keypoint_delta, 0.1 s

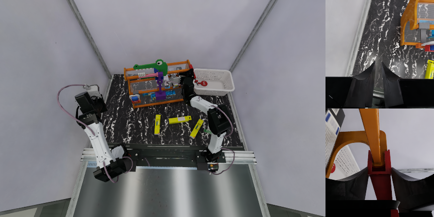R 197 682 683, 9 -1 100, 0 -100 -1, 49. L -374 678 409, -16 57 81, 98 0 20, 14. Camera 975, -1 87 49, 100 1 0

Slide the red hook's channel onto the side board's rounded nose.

R498499506499459500498545502 L500500500496500499505500501
